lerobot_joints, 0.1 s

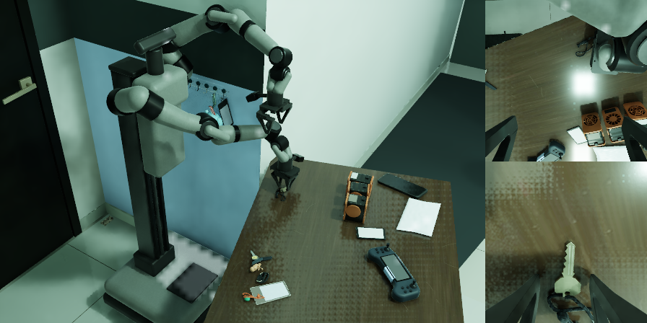R joints -23 -43 -54 -33 -59 63 -66, 409 226 16, 0 1 -100, 100 -7 0, 42. L joints -124 21 -122 -65 -8 -67 -23, 403 139 335, 2 -2 -100, 1 100 -2, 89. Camera 1193 -1201 1244, -47 68 -56, 82 57 0
{"right_j1.pos": -23.0, "right_j2.pos": -43.3, "right_j3.pos": -53.7, "right_j4.pos": -32.7, "right_j5.pos": -58.7, "right_j6.pos": 62.7, "right_j7.pos": -65.6, "right_grip.pos": 46, "left_j1.pos": -123.9, "left_j2.pos": 21.4, "left_j3.pos": -122.3, "left_j4.pos": -65.4, "left_j5.pos": -8.0, "left_j6.pos": -67.1, "left_j7.pos": -23.4, "left_grip.pos": 99}

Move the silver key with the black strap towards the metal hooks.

{"right_j1.pos": -26.8, "right_j2.pos": -39.9, "right_j3.pos": -59.3, "right_j4.pos": -39.3, "right_j5.pos": -54.4, "right_j6.pos": 67.5, "right_j7.pos": -70.3, "right_grip.pos": 47, "left_j1.pos": -123.9, "left_j2.pos": 21.4, "left_j3.pos": -122.3, "left_j4.pos": -65.4, "left_j5.pos": -8.0, "left_j6.pos": -67.1, "left_j7.pos": -23.4, "left_grip.pos": 99}
